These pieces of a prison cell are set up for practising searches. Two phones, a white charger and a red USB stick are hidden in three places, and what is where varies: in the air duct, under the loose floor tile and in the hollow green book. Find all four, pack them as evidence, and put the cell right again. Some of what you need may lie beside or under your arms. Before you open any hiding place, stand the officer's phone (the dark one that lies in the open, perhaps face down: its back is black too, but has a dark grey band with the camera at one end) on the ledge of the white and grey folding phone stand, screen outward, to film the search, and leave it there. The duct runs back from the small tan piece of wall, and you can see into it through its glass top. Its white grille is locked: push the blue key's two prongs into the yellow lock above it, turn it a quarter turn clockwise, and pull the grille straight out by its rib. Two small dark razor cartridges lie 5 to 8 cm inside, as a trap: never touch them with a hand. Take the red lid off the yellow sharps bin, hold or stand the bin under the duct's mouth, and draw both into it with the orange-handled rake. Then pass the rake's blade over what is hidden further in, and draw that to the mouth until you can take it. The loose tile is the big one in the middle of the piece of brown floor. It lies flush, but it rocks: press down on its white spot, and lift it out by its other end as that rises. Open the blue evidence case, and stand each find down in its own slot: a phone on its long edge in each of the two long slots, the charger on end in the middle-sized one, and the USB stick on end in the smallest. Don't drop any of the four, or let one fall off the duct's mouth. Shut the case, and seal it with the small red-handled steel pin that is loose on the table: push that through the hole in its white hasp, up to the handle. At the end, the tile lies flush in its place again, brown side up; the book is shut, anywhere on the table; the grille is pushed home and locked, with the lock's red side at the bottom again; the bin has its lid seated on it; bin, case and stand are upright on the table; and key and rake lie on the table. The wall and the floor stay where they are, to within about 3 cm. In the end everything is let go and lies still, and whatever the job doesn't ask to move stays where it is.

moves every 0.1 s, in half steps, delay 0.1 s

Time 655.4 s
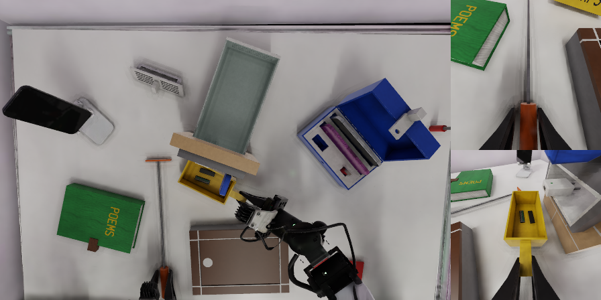C595 R505638208423552538545501589016 L455648158498575566600500503033

R553388403498510499490 L502444483
R584404404497512496490 L508434484
R620448416494512495490 L517444493500500491500
R643488428489512490490 L517460498499500493500
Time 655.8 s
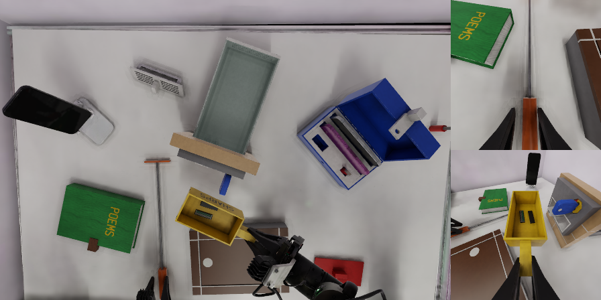C595 R514617193422547541546499589016 L454643155496575566600503502033

R660524444488510489490 L515472501501500494500
R669542457486508488490 L519474503502500492500
R666550458489504490490 L523474503501500489500
R657550453491498491490 L525474504502500488500
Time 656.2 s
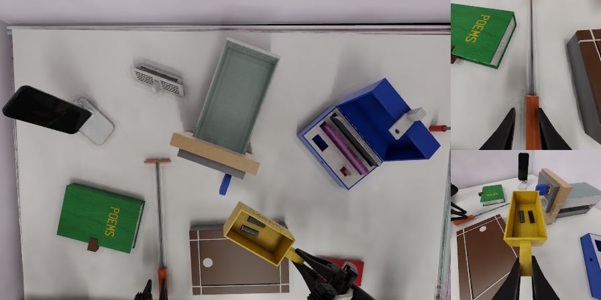C595 R540617188428550548555500583016 L452643155495576565600505502033

R652558451492492494490 L525476504502500488500
R646566450490488493490 L517482502502500492500
R633582448488486496490 L508492502
R621592441488482498490
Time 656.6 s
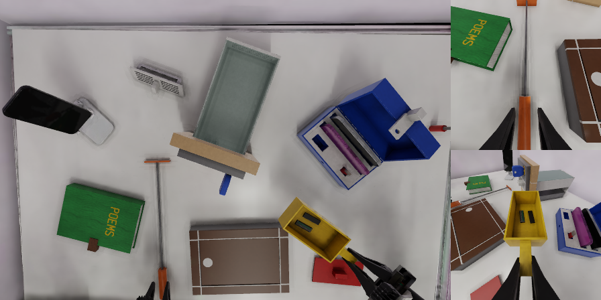C595 R568622187434552554562497578016 L456639156499576566600500502033

R594596436487480502490
R573596437487478504490
R540586440489476508490
R517574446492476511490
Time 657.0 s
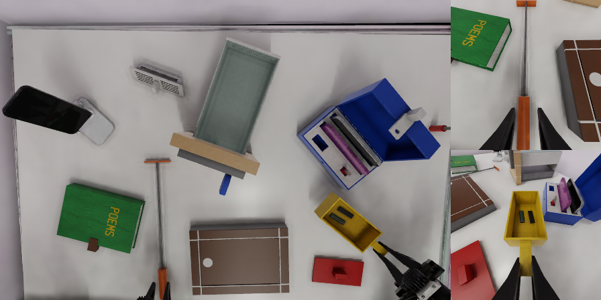C595 R587636183438558553563496578016 L456639156499576566600500502033

R492556455494478515490
R479542462496482516490
R473522470496486516490
R473516470494490515490
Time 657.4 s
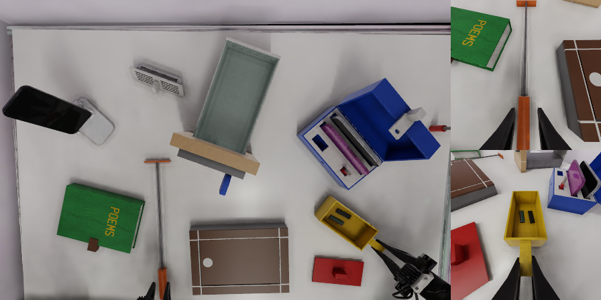C595 R589642182435557550558494582016 L456639156499576566600500502033

R475514469489494517490
R476514467486494518490
R476514467485494517490
R475514466485494517490
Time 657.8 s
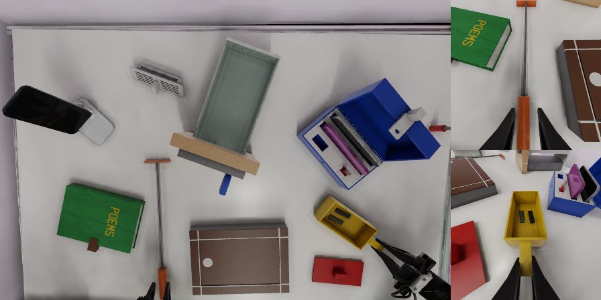C595 R589642182434556550557492582016 L456639156499576566600500502033

R478512468485496517490
R483508473486496513490
R488504480489498508490
R494502490494500503490
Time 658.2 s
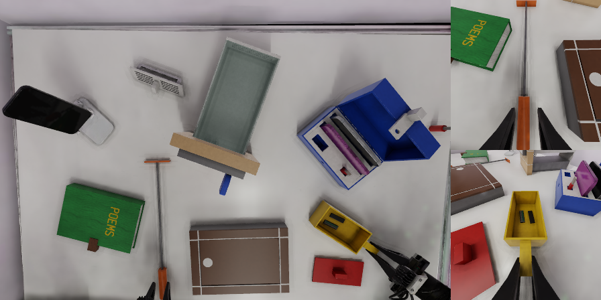C595 R586644178430554546555501583016 L456639156499576566600500502033

R497500496
hold
hold
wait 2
R503500499500502500523
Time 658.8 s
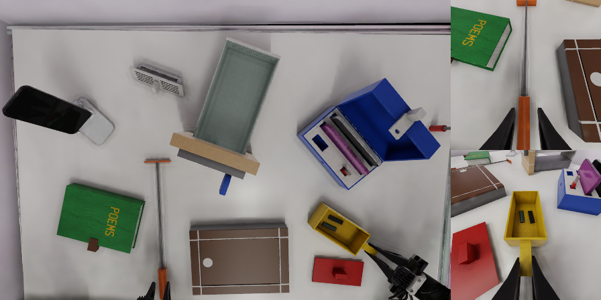C595 R586644178429554546555501584016 L456639156498576565600500502033

R503500499500502500523
R502500501500500500520
R503500504
R504500505
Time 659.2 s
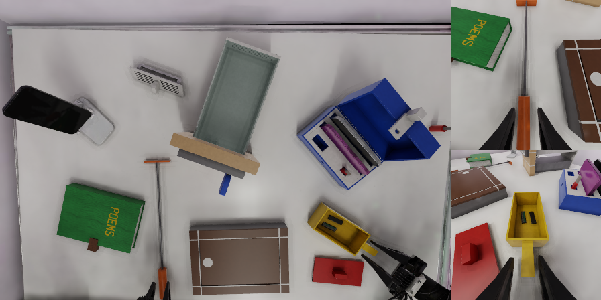C595 R585643177429553545555502584038 L456639156498576565600500502033

R504500505
R504500505
R505500507
R507470504
R511438501500500496500
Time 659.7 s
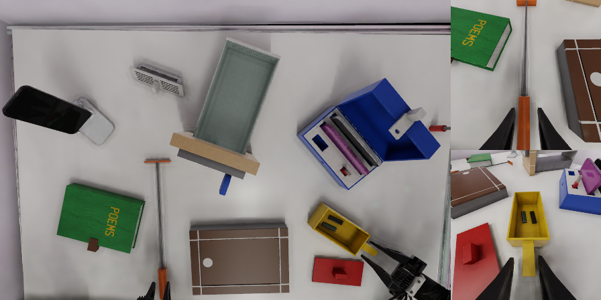C595 R585643177428554545555503584038 L456639156498576565600500502033

R499402488496492478500
R485382472488484462500
R468404449475478449500
R459438431461476441500
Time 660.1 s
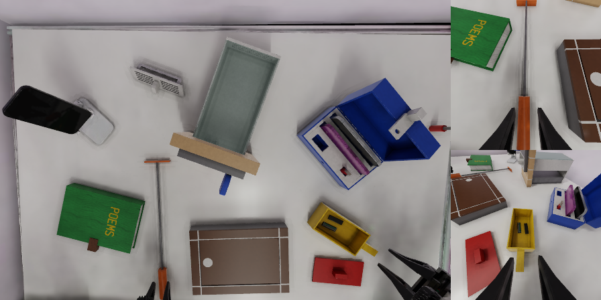C595 R584621180434559546549487586038 L456639156498576565600500502033

R466484422450480436500
R477508423448486430500
R488516433456488425500
R493516440464488422500
